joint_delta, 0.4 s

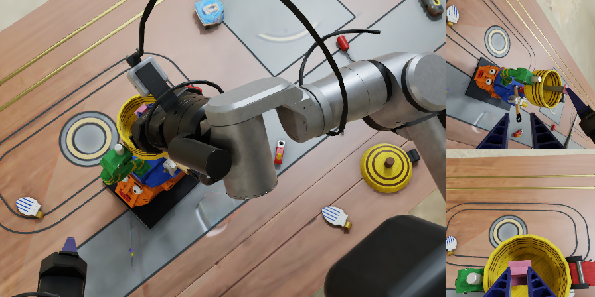R joints -114 -37 60 -87 -65 87 -16, 523 34 298, 73 13 -68, 9 -99 -8, 16. L joints -41 85 24 -120 98 89 -1, 396 247 365, 70 -34 -63, 38 -57 73, 22. Camera 142 183 1201, 26 -21 -94, -63 -78 0

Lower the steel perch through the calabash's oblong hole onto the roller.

R530494503481508484519484 L500500500500500500500499
